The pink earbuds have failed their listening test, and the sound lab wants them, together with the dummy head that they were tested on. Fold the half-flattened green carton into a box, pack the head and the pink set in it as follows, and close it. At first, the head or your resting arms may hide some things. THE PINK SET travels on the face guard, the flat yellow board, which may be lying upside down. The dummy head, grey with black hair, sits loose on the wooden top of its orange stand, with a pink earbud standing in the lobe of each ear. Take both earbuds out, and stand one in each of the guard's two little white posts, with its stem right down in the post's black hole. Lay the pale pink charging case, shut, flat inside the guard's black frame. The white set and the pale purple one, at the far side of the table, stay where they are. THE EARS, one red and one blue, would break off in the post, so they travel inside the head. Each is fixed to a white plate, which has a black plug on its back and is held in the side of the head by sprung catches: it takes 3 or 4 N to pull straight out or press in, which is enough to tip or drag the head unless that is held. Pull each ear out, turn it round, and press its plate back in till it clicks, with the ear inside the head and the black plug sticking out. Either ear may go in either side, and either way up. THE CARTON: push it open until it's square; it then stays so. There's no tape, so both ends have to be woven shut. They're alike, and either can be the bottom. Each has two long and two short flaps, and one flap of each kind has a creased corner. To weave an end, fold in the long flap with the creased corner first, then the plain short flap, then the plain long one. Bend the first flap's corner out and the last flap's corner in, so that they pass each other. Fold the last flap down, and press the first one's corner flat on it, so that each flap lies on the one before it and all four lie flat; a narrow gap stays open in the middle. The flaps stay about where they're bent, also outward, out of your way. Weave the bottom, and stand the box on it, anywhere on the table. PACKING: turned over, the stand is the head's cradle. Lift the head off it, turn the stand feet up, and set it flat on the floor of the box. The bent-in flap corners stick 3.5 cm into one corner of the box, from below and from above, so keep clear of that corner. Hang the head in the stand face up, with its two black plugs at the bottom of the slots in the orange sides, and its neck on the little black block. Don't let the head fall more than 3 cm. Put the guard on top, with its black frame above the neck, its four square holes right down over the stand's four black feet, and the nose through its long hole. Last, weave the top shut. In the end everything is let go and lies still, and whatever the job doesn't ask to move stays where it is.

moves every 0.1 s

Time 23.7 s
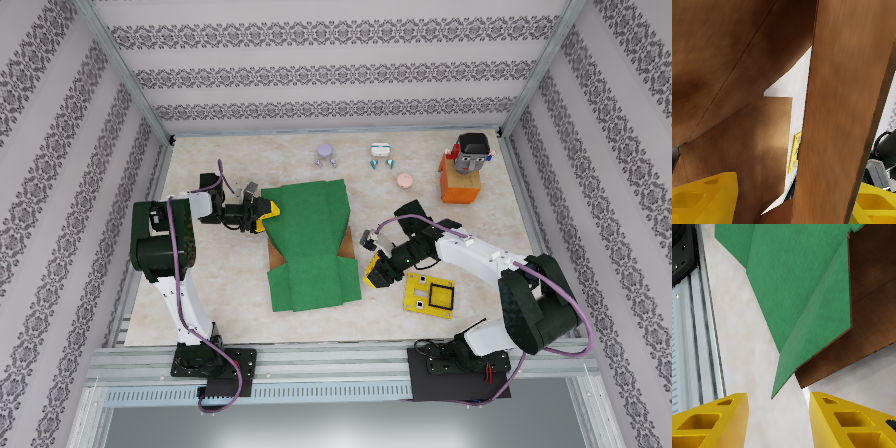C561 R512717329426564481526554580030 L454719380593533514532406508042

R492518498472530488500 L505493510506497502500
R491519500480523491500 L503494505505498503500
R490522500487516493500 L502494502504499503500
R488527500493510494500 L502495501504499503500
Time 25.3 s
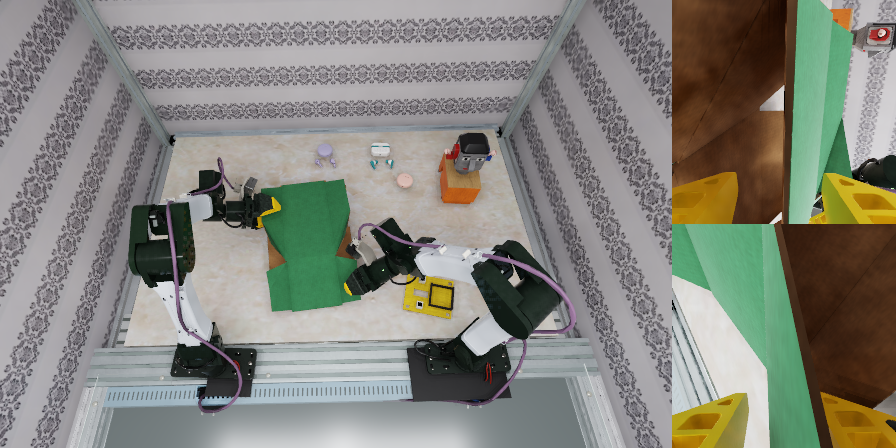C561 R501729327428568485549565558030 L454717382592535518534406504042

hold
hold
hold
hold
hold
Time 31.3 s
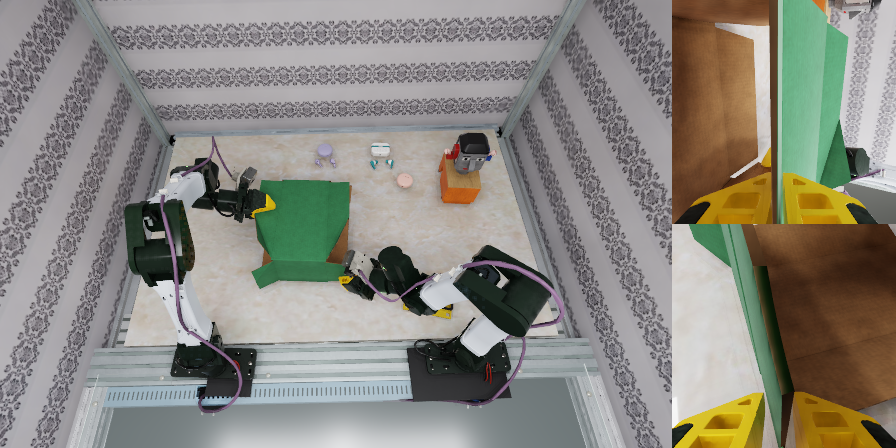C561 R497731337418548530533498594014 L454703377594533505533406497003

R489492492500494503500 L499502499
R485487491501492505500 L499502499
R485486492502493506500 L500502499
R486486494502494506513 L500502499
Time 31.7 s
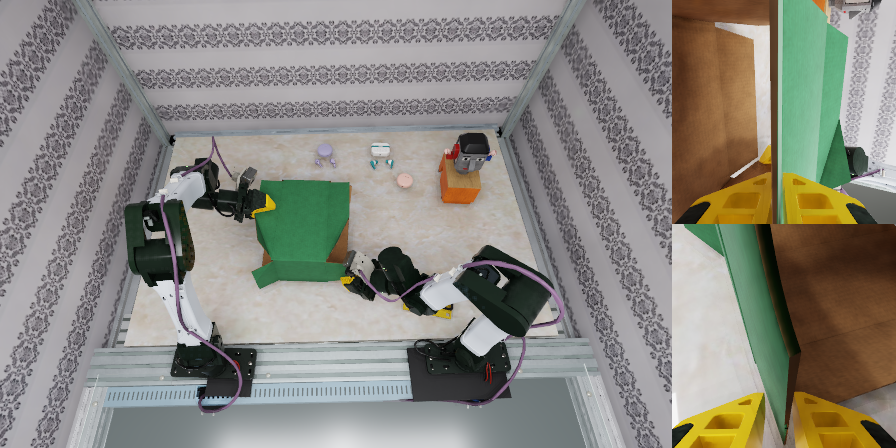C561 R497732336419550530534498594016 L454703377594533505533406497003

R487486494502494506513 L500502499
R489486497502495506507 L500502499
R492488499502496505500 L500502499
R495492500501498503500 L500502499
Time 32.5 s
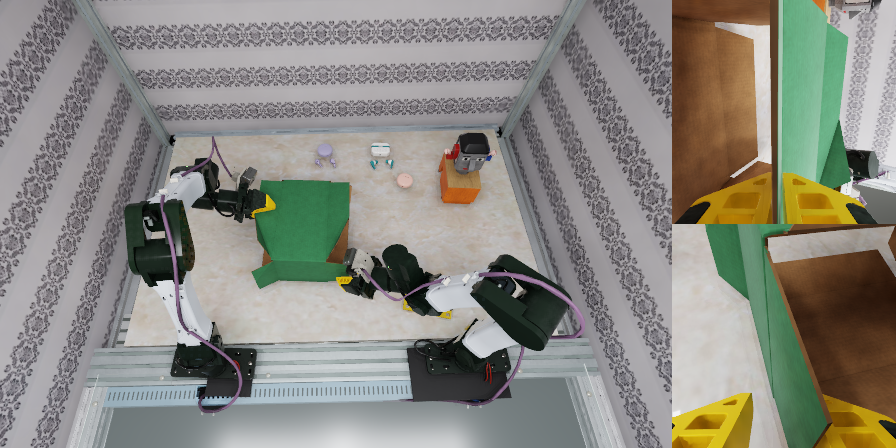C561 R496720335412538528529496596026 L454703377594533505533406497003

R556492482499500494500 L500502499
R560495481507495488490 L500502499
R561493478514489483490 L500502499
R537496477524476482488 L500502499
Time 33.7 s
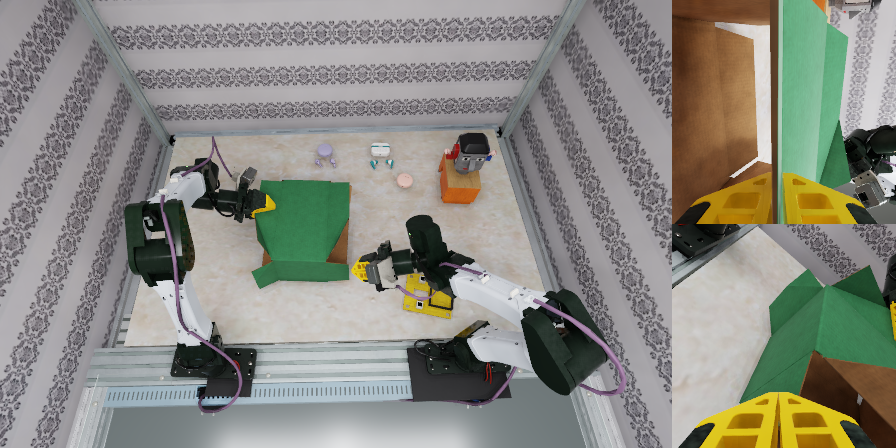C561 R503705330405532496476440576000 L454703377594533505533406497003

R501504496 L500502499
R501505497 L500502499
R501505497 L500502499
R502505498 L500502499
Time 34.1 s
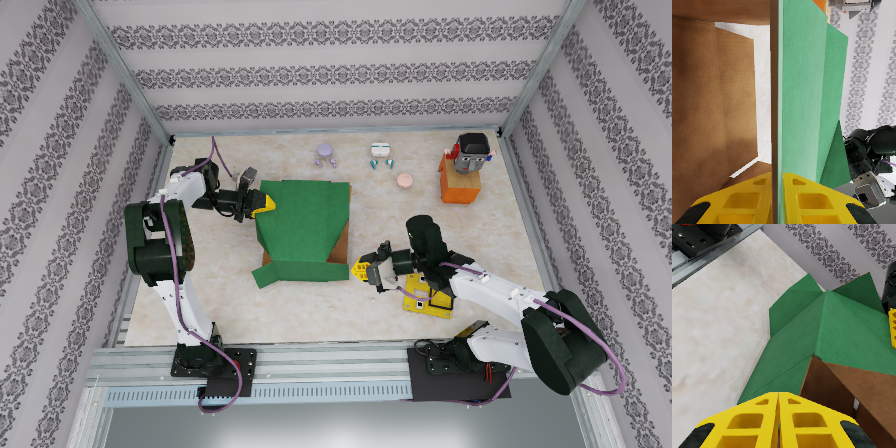C561 R503704330405532495476438575000 L454703377594533505533406497003

R502505498497500498500 L499502499
R502505498497500498500 L500502499
R501504499 L500502499
R501503500 L500502499
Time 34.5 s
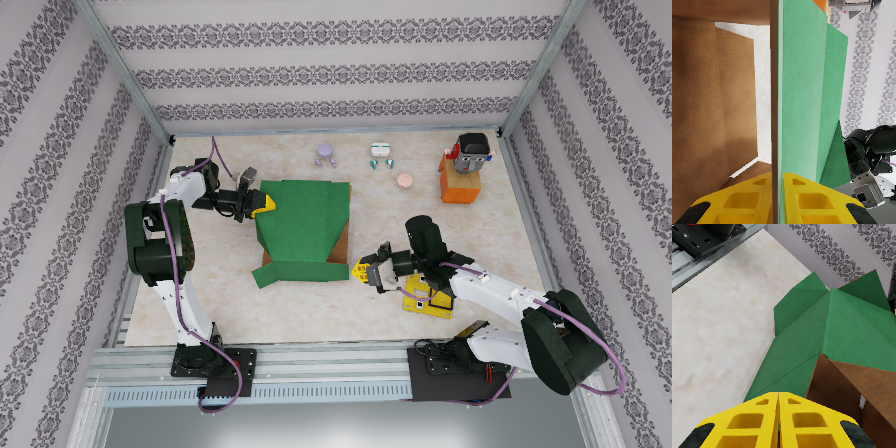C561 R503705329406533494475440576000 L454703377594533505533406497003

L500502499
L500502499
L500502499
L500502499
L500502499
R501500504501492499500 L500502499
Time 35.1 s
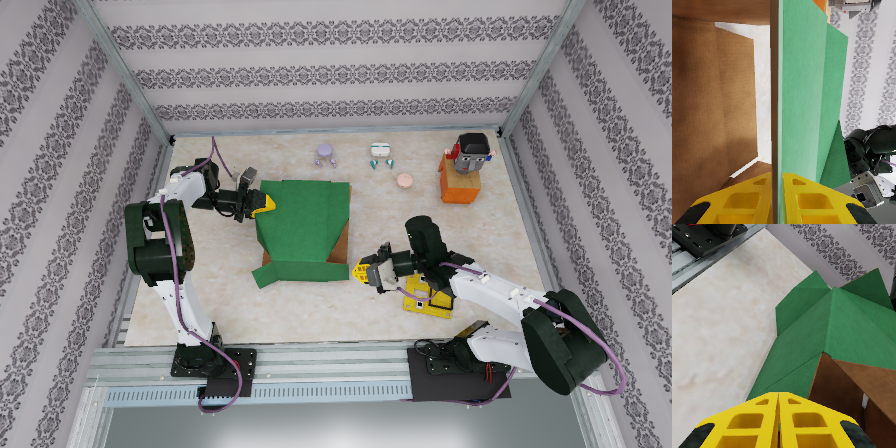C561 R503706329406533493473440576000 L454703377594533505533406497003

R502500507502484498500 L500502499
R500501508502481500500 L500502499
R500505502501482502500 L500502499
R496512493499486502500 L500502499
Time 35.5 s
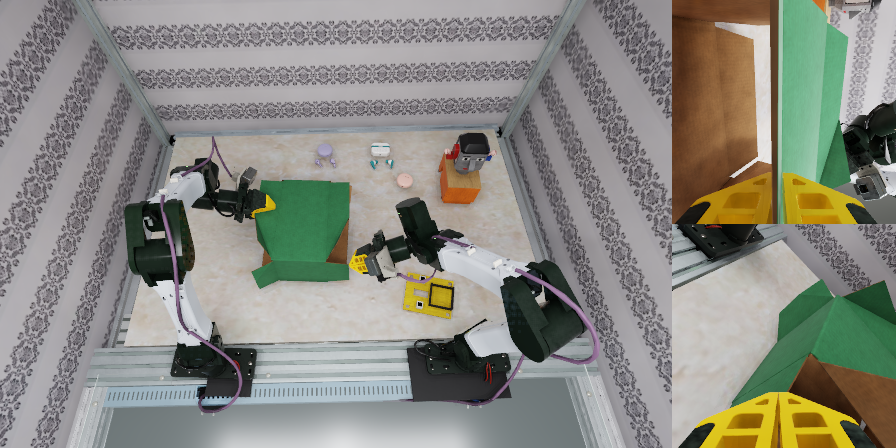C561 R502706334408534480462439569000 L454703377594533505533406497003

R491515491498491502500 L500502499
R492509494499495502500 L500502499
R494503496500497502500 L500502499
R495504500 L500502499
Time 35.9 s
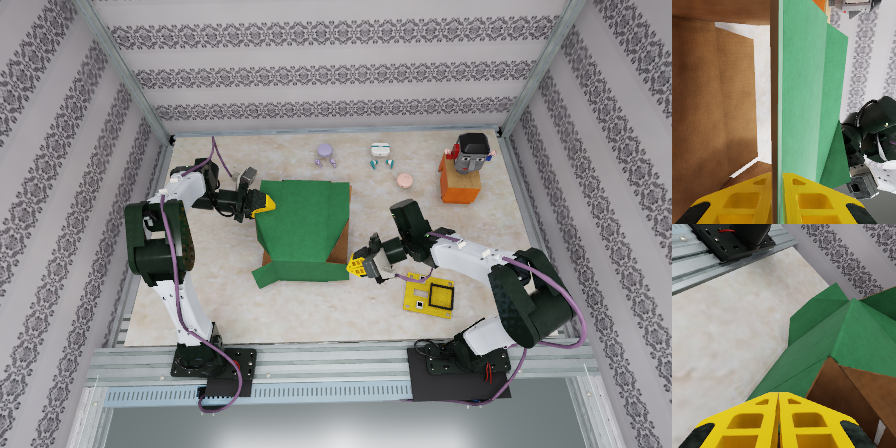C561 R501709333409533475459439568000 L454703377594533505533406497003

R495508504 L500502499
R493511507 L500502499
R492510509 L500502499
R494506507 L499502499
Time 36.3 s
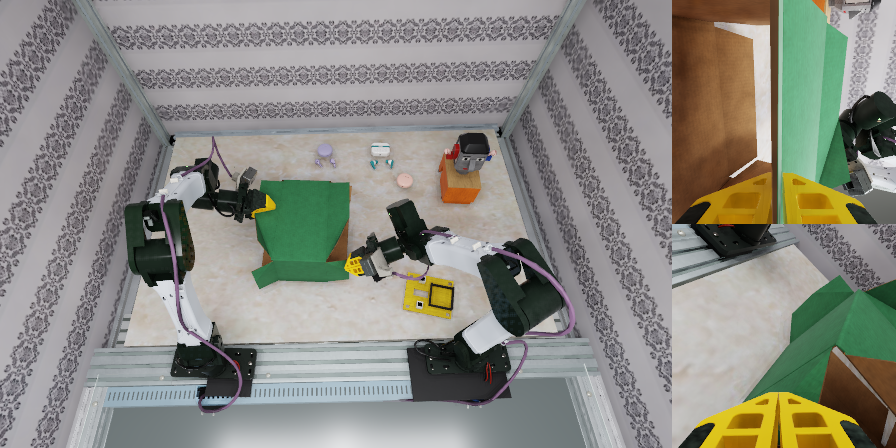C561 R499712335409533474459441569000 L454703377594533505533406497003

R496503504 L499502499
R496500507 L500502499
R494500512 L500502499
R493501516 L500502499
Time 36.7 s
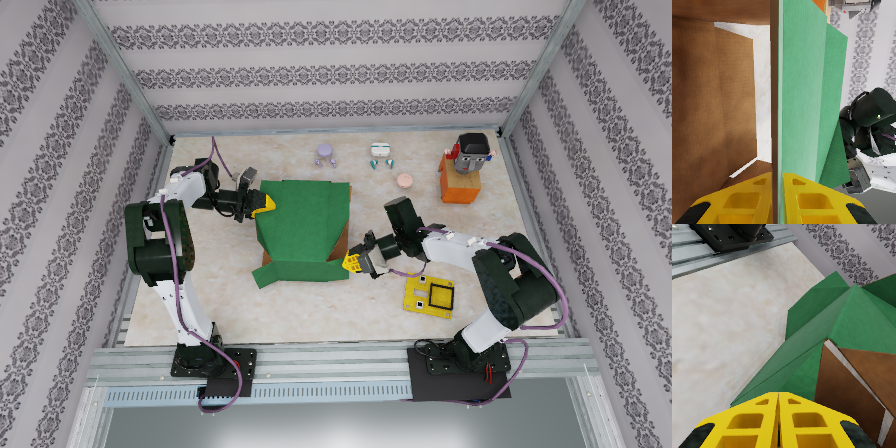C561 R498713338409533474459440568000 L454703377594533505533406497003

R494503515 L499502499
R492506510 L499502499
R489508505 L500502499
R488509503 L500502499
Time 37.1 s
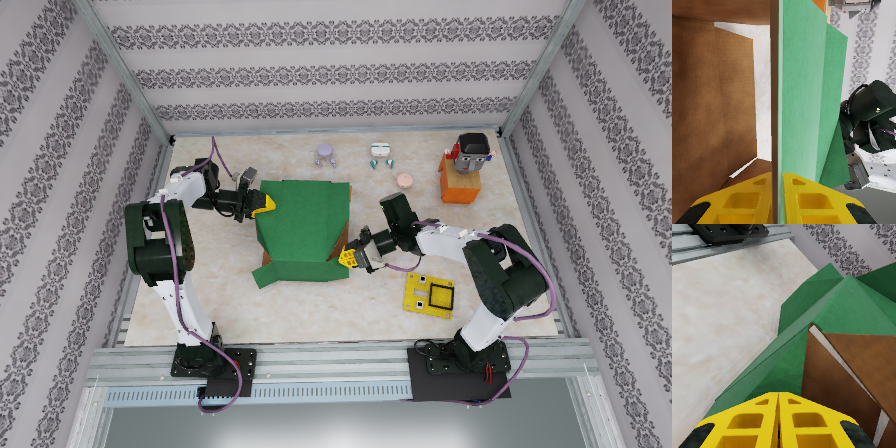C561 R495714341409532474459439568000 L454703377594533505533406497003

R486509502 L500502499
R489507501 L499502500
R492506501
R495505502 L499502499
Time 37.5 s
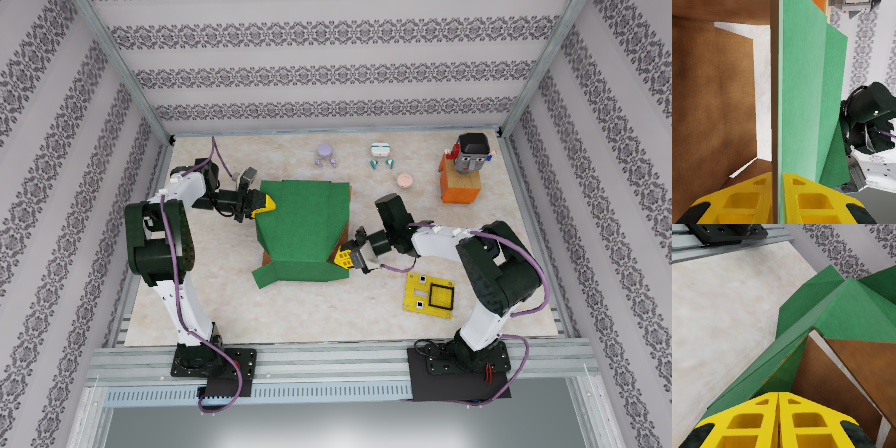C561 R493715341409531473459438567000 L454703377594533505533406497003

R496505501 L499502499
R511499502 L500502499
R525492503 L500502499
R541490516495510493500 L500502499
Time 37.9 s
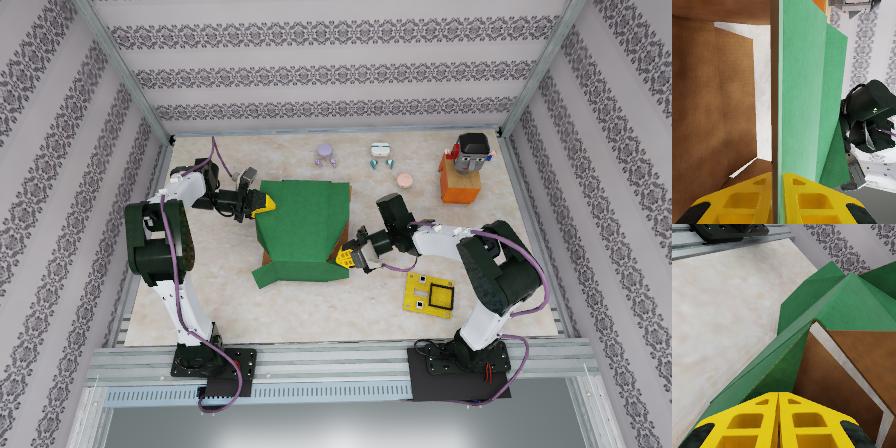C561 R496715342409533474459440569000 L454703377594533505533406497003

R552485527492518489500
R557487539487527484500
R559495547483533479500 L500502499
R542503531484525482500 L500502499
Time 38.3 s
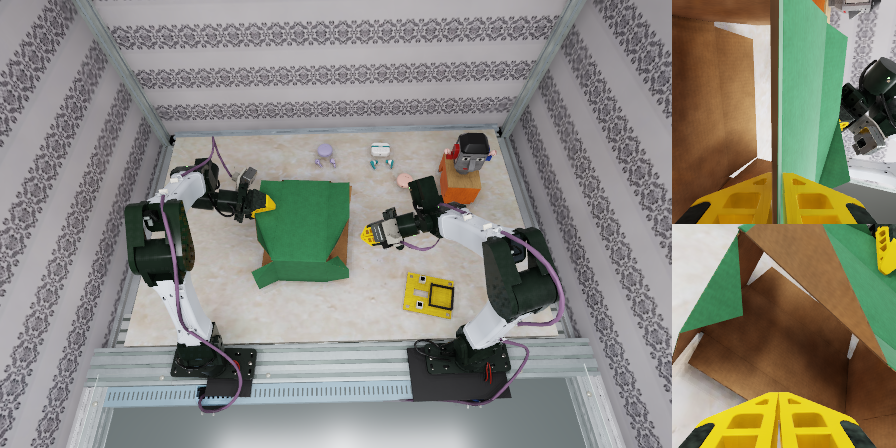C561 R512711357409542496473450582000 L454703377594533505533406497002

R525506513487516487500
R512506498491507492500 L499502499
R506502495494504495500
R505500497497503496500
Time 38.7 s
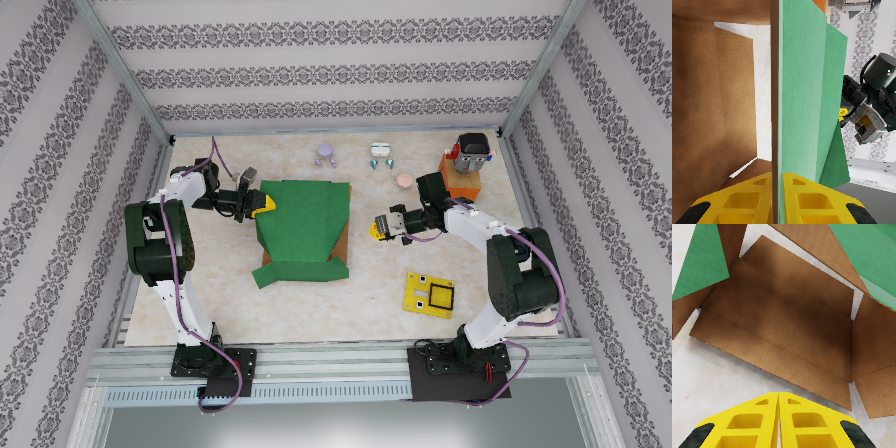C561 R516713359412548500477458588000 L454703377594533505533406497002

R504498498498503497500 L500502499
R503497499 L500502499
R502497499 L500502499
R501499499 L500502499
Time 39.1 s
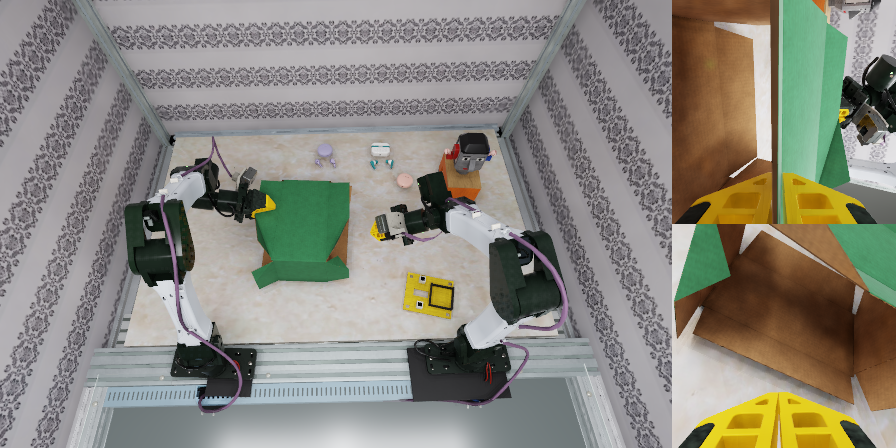C561 R517712359413550501478460589000 L454703377594533505533406497002

R501500500 L499502500
L499502500
hold
L500502499
R488487484499496502500
R477474468498492503500
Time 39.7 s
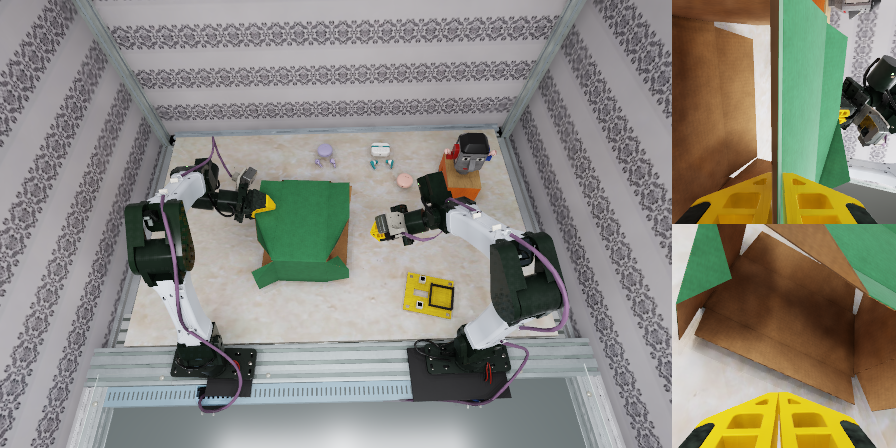C561 R517711358413550501478460589000 L454703377594533505533406497002

R472468460497490504500
R473470459495490504500
R479480469494492503500 L500502499
R481485475493493503500
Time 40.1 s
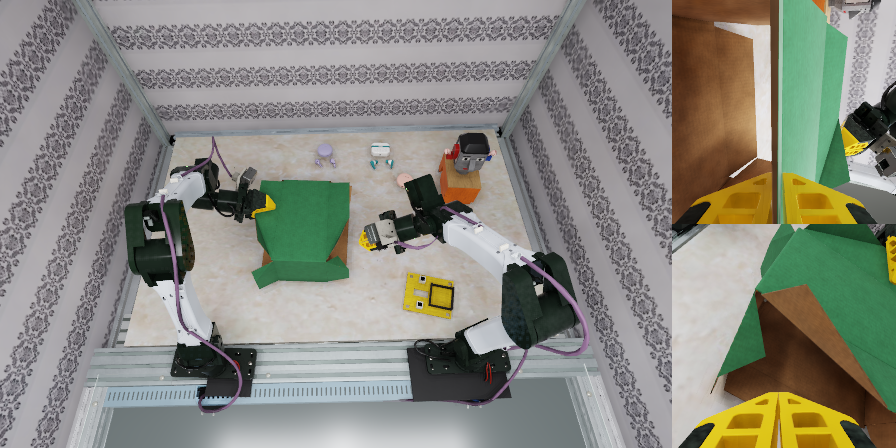C561 R508702346413548491469461587000 L454703377594533505533406497002

R475490485495495503500 L500502499
R467493491497497503500 L500502500
R473495497499498503500
R483496505501500503500
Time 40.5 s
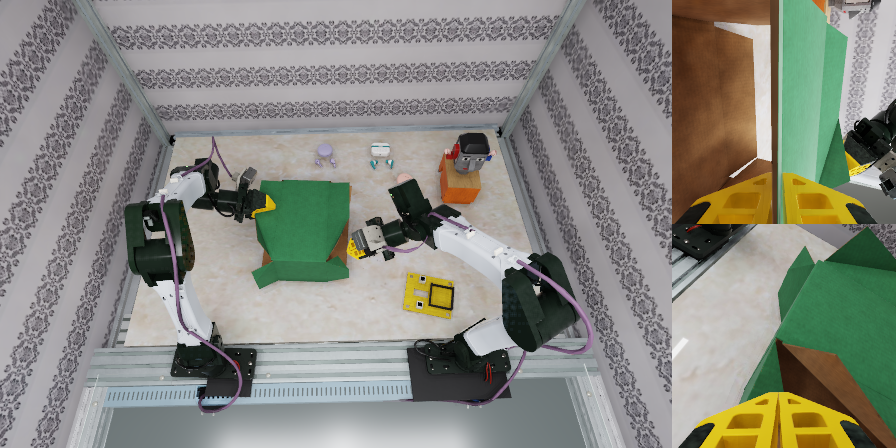C561 R501700340413547484465465587000 L454703377594533505533406497002

R492498510502502502500 L500502499
R494500509502502502500 L499502500
R491498510
R488496510
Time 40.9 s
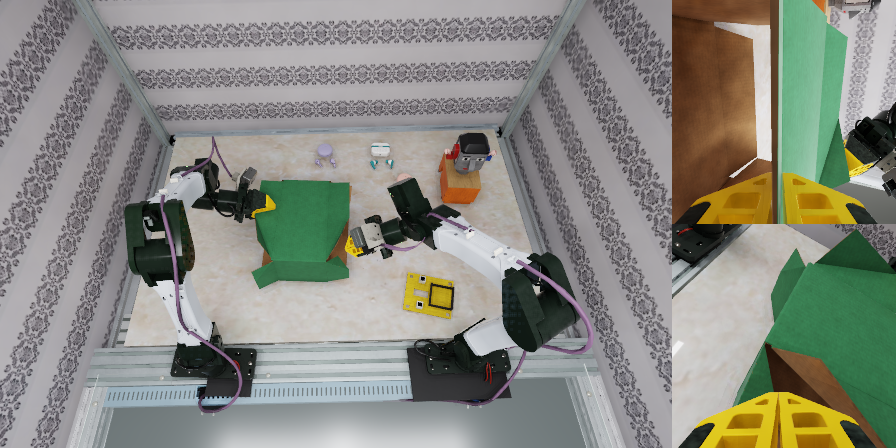C561 R500700341412546486467465588000 L454703377594533505533406497002

R486495510 L500502499
R483494510 L500502500
R483496510
R483499510 L500502499
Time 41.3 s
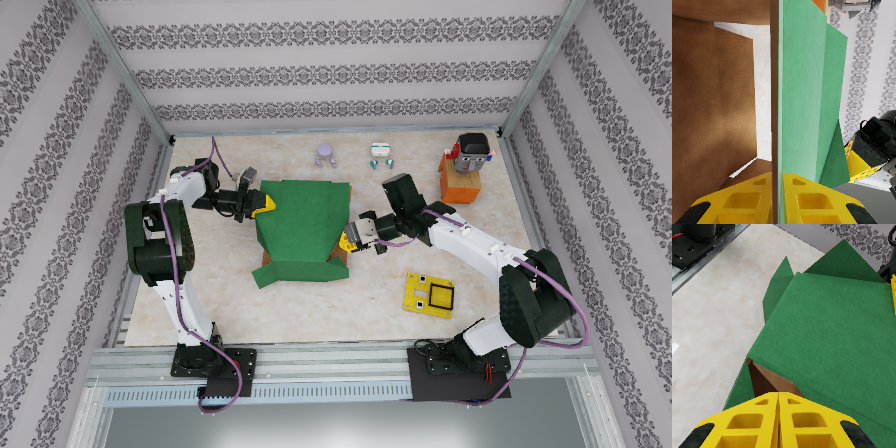C561 R496697343412545486468464588000 L454703377594533505533406497002

R483503511
R482504512 L499502500
R482506512
R482506513 L500502499
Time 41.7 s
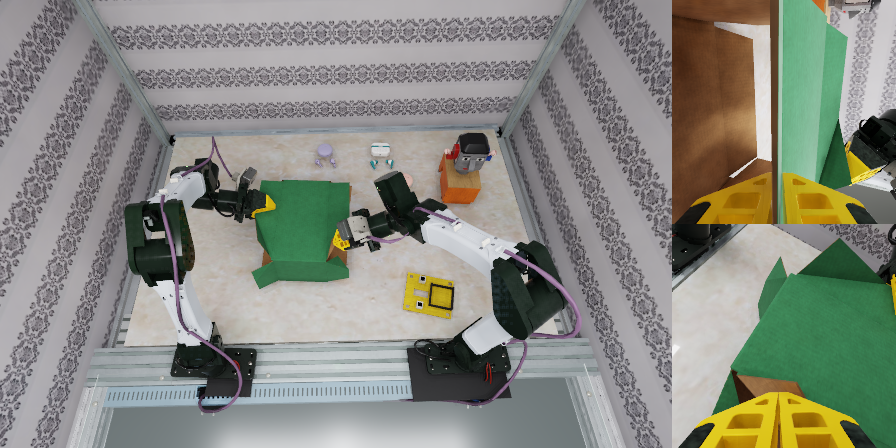C561 R493698345412546485467466588000 L454703377594533505533406497002

R486505511
R490503509
R492502508
R493502507503500500500 L500502500
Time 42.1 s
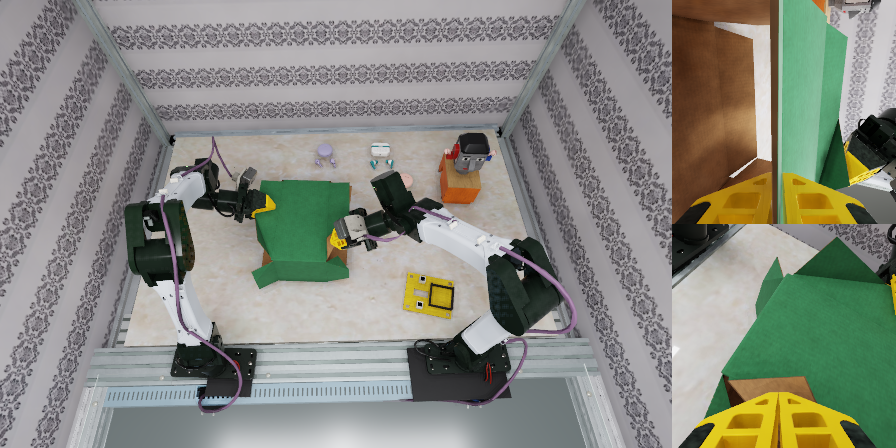C561 R491699345412546485467466588000 L454703377594533505533406497002

R505493507503500500500 L500502500
R517483506 L499502500
R519473526499509493500
R517467543494517487500 L500502500
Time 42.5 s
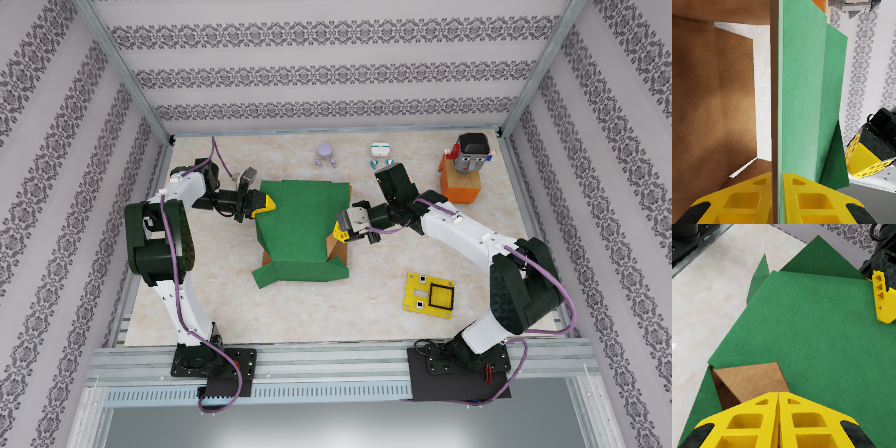C561 R494693351413548490471465589000 L454703377594533505533406497002

R511472555492522483500
R510494558486526479500
R513523549482526478500 L500502500
R514534542482525479500 L500502500
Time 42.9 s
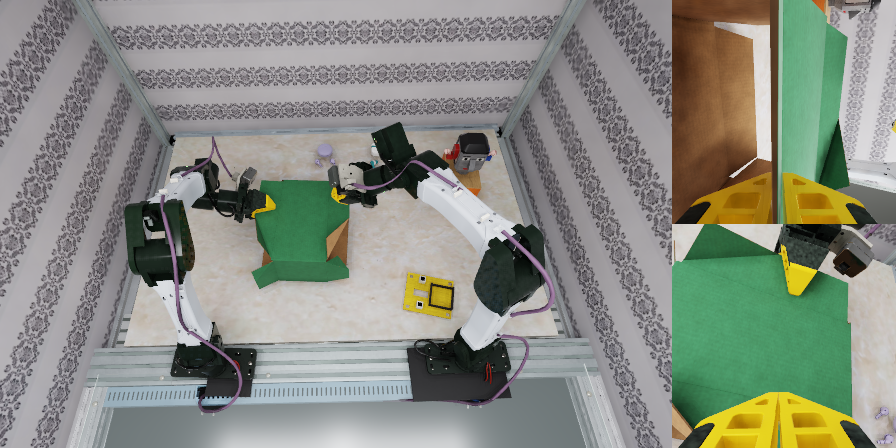C561 R493684369420559507487471595000 L454703377594533505533406497002

R514532532485520483500 L500502500
R512525528489517487500 L499502500
R511519518493511491500
R510514510495507494500 L500502500
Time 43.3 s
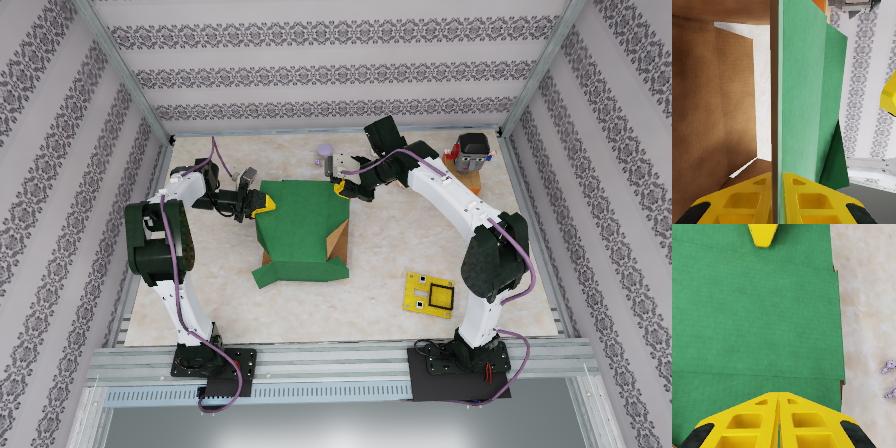C561 R495689376428569512498480598000 L454703377594533505533406497002

R508511504496504496500
R506509503497503497500
R505508503497502498500 L500502500
R505507503497502498500
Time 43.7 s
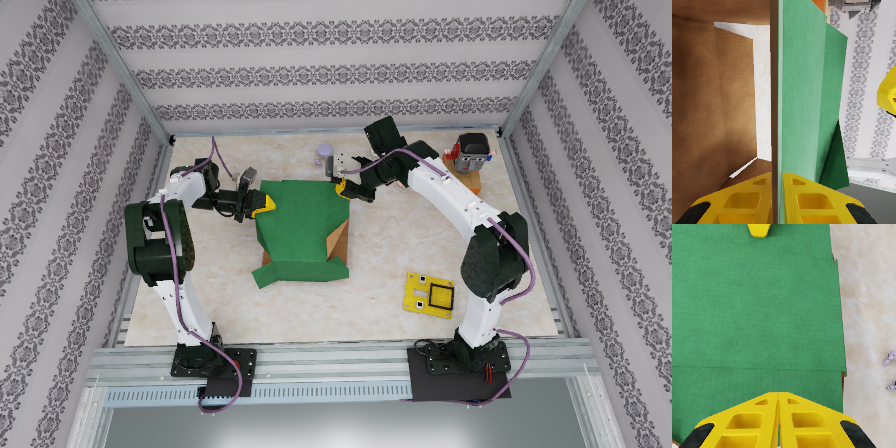C561 R496690377430570513499481598000 L454703377594533505533406497002

R504507503498501499500 L499502500
R502505502
R501502501
R500501500 L500502500
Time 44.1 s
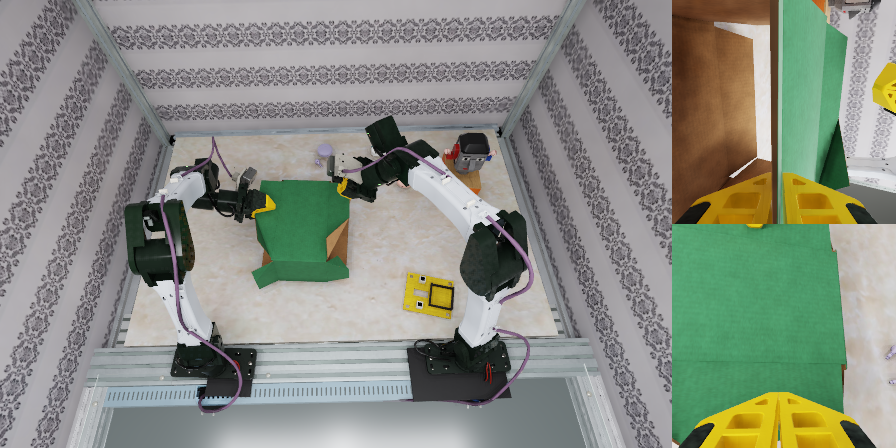C561 R497691377431571513500483598000 L454703377594533505533406497002

hold
L500502500
L499502500
L500502500
R502501501486505494500 L500502500
R504503502473510488500 L499502500
R500515501475510489500 L499502500
R502532491480508491500 L499502500
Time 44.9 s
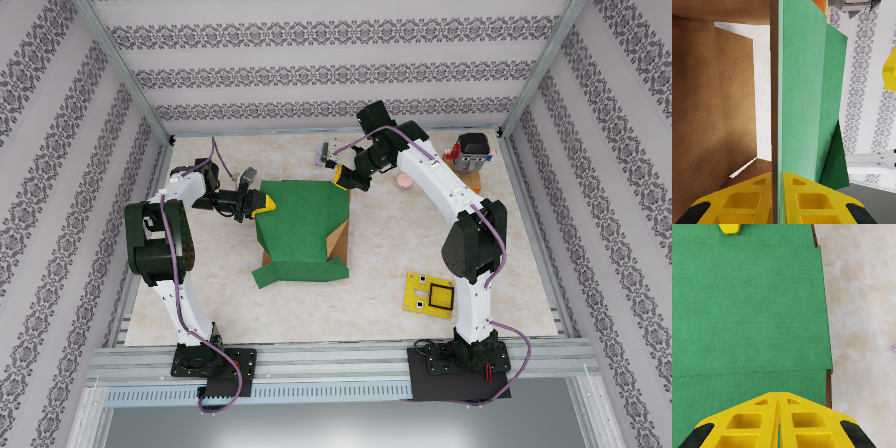C561 R495691382435576507506496600000 L454703377594533505533406497002

R505533483485505493500
R503523488491503495500
R509523492495501497500
R516531493497500498500
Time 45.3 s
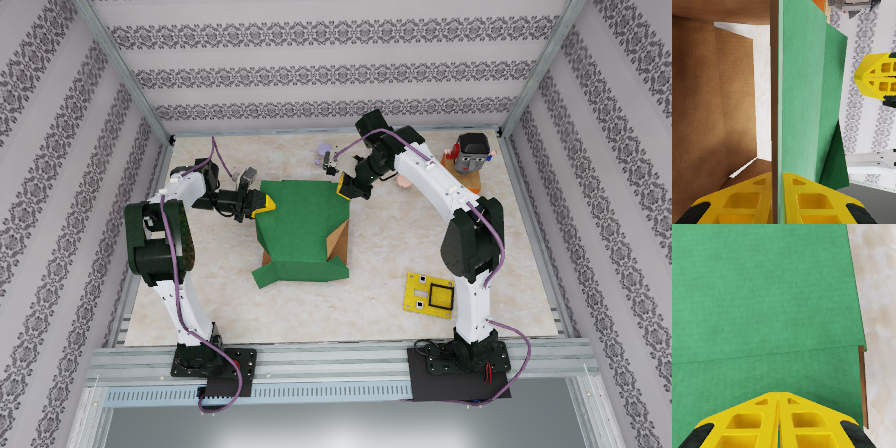C561 R497699379440580501510507599000 L454703377594533505533406497002

R514540493
R509534498
R495525501505499503500
R485522502507498503500
